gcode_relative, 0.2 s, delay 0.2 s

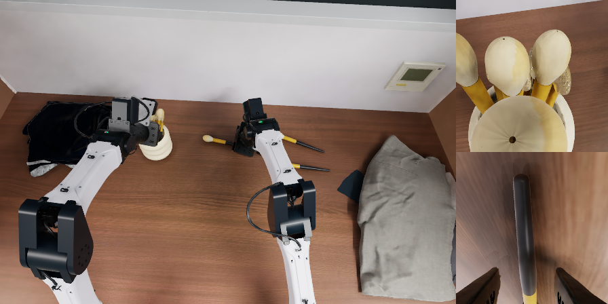R 572 -73 23, 31 31 -90, -95 19 -26, 39. L 542 198 140, 65 -11 -75, -16 -99 0, 13. Camera 65 -45 903, 47 0 -88, 5 -100 2

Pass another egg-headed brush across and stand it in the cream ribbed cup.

T1 G91 G1 X0.5 Y0.2 Z0.0 A0.0 B0.0 C0.0 S39.3
T2 G91 G1 X0.1 Y-0.5 Z0.1 A0.0 B0.0 C0.0 S9.1
